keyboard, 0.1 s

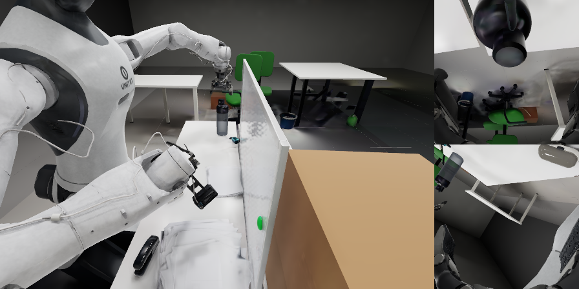R -113 433 560, 0 64 77, -74 51 -43, 120. L 26 372 1307, 2 99 14, -98 0 17, 120. Camera 646, 0 49 87, 100 0 0

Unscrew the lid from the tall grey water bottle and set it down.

L> d1
